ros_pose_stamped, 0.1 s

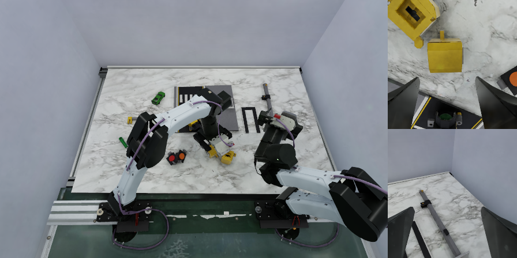R 291 -287 233, 84 -51 20, -53 -84 10, 85. L 257 -35 77, -35 -23 -91, -53 85 -1, 71. Camera -108 40 840, 49 -1 -87, -1 -100 0
right_pose: {position: {x: 0.2913, y: -0.2872, z: 0.2331}, orientation: {x: 0.615, y: -0.139, z: 0.736, w: 0.245}}
right_gripper: {position: 0.0850}
left_pose: {position: {x: 0.2567, y: -0.0346, z: 0.0769}, orientation: {x: 0.267, y: -0.940, z: 0.064, w: 0.203}}
left_gripper: {position: 0.0707}

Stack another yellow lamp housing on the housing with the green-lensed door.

right_pose: {position: {x: 0.2913, y: -0.2873, z: 0.2331}, orientation: {x: 0.615, y: -0.139, z: 0.736, w: 0.246}}
right_gripper: {position: 0.0858}
left_pose: {position: {x: 0.2527, y: -0.0376, z: 0.0662}, orientation: {x: 0.269, y: -0.940, z: 0.065, w: 0.201}}
left_gripper: {position: 0.0717}
